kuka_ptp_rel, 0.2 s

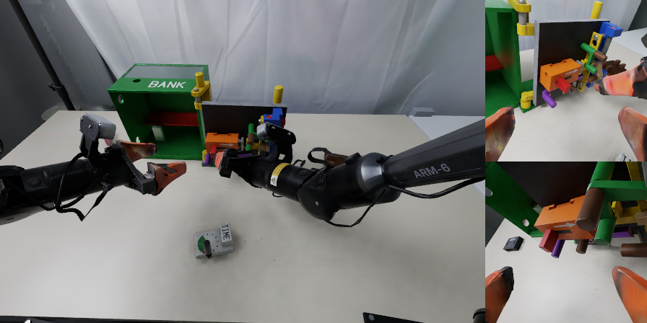R joints 41 102 -39 0 -33 42, 336 -2 132, 69 60 -42, 29 -75 -59, 99. L joints 6 83 -22 63 -51 -45, 303 144 182, 66 -68 -32, -68 -72 15, 99. Camera -14 -12 481, 72 0 -70, 0 -100 0

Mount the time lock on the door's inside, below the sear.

R: PTP_REL {A1 0.62, A2 -1.45, A3 -0.69, A4 -0.66, A5 4.29, A6 -6.90}
R: GRIP(99.5)
L: PTP_REL {A1 3.08, A2 -2.52, A3 1.94, A4 3.94, A5 -3.46, A6 4.82}
L: GRIP(99.4)
